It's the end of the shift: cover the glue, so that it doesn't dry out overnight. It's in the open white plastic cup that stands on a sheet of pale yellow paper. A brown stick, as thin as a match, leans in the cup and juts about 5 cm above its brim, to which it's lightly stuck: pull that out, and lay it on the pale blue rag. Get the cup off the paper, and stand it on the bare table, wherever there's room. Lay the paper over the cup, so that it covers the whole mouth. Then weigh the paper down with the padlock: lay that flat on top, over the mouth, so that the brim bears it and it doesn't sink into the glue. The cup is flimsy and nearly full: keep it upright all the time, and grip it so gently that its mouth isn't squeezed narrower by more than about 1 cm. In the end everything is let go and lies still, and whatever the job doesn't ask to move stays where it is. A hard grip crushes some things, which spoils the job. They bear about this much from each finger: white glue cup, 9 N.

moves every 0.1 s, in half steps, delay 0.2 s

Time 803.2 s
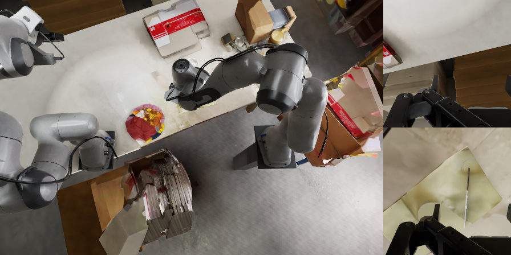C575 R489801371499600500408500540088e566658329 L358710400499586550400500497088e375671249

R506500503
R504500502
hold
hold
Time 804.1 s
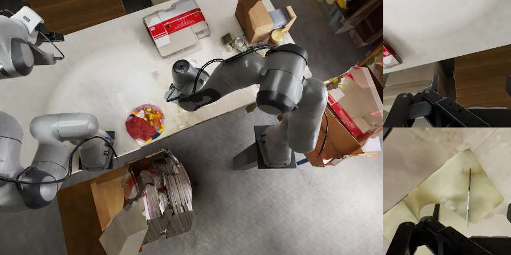C575 R489801371500600500409500541086e566658329 L358710400499586550400500497088e375671249

R498518500500500500460
R498522500500500500461
R496524500500500500471
R496526500498498500481
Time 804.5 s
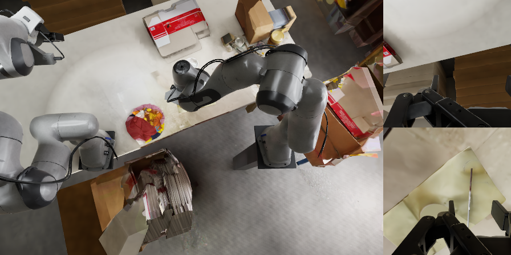C575 R490802371500600501409500541043e566658329 L358710400499586550400500497088e375671249

R494526499498498500492
R492524499
R490526499
R490526499
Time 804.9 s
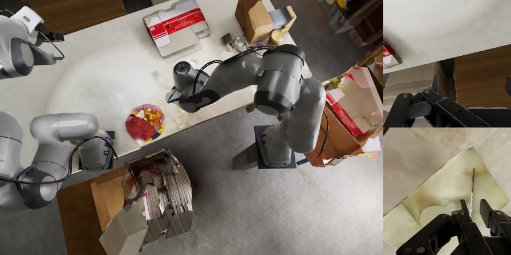C575 R490805371500600501409500541024e564659329 L358710400499586550400500497088e375671249

R490524501
R490522501
R490522501
R488522501
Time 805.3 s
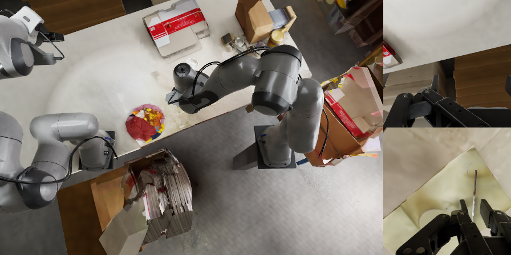C575 R491807371500600501409500542025e563660329 L358710400499586550400500497088e375671249

R488522503
R488522503
R488522503
R488522503
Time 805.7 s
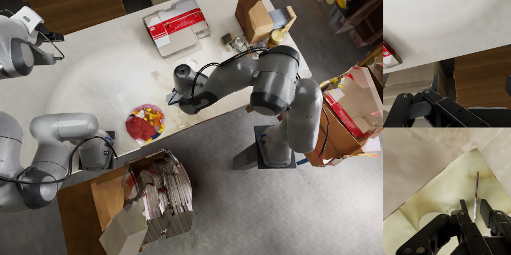C575 R491809370500600501409500542025e562661329 L358710400499586550400500497088e375671249

R488522503
R487518505
R485516504
R485516504
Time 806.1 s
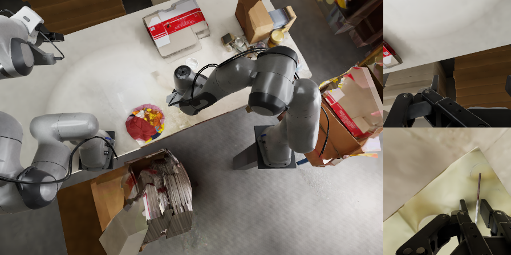C575 R491811370500600501409500542025e561662329 L358710400499586550400500497088e375671249

R487516505
R487516505
R487516505
R500500500500500500500
R500500500
hold
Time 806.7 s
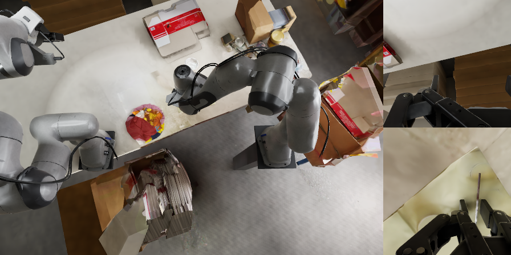C575 R490811371499600500409499541025e561662330 L358710400499586550400500497088e375671249

hold
hold
R502498498
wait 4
R502498498500498500475
R502498498500498500475
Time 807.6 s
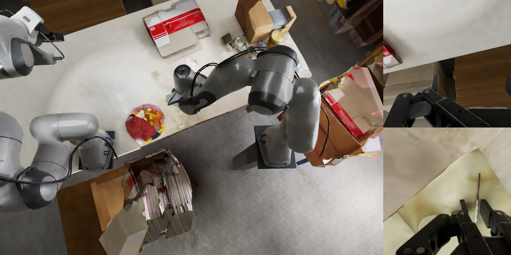C575 R490811371499600500409499541025e561662330 L358710400499586550400500497088e375671249

R502498498500498500477
R502500500500498500488
R502500500
hold
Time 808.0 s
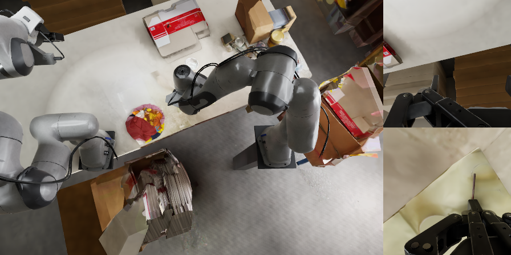C575 R490810370499600501409499541002e561662330 L358710400499586550400500497088e375671249

hold
hold
hold
hold
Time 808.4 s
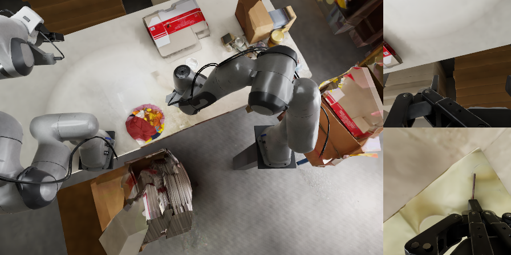C575 R490810370499600501409499541001e561662330 L358710400499586550400500497088e375671249

hold
hold
hold
hold
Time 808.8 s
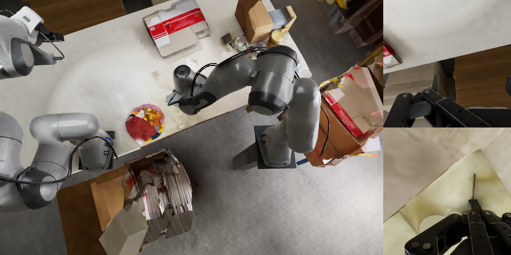C575 R490810370499600501409499541001e561662330 L358710400499586550400500497088e375671249

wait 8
R502472500
R502448500
R502414500
R504388498
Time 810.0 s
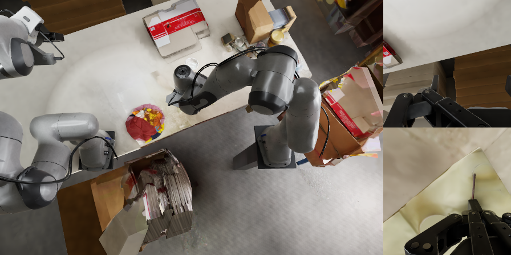C575 R490810371499600501408499540001e563661330 L358710400499586550400500497088e375671249

R543384511
R582390523
R629422538498506496498
R662450547
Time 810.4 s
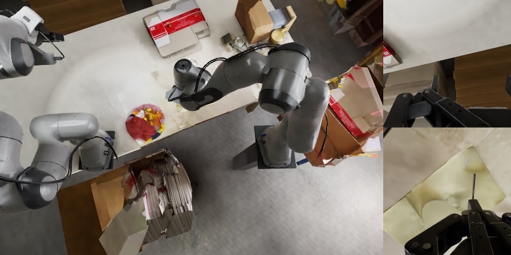C575 R491798372498600501408498539001e569656329 L358710400499586550400500497088e375671249

R677470553
R681478553
R673478555
R667478554
